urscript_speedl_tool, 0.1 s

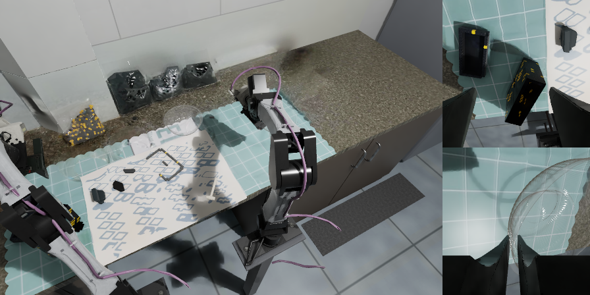R 158 747 700, 7 82 57, 75 -42 51, 9. L -561 691 429, -9 94 32, 95 -1 30, 86. Camera 901, 0 79 62, 100 0 0

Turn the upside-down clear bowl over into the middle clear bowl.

speedl(in_tool([-0.099, 0.058, 0.011, -0.02, -0.21, -0.27]), a=5) # right
rq_move(255) # right
speedl(in_tool([0.000, 0.000, 0.000, 0.00, 0.00, 0.00]), a=5) # left
rq_move(0) # left
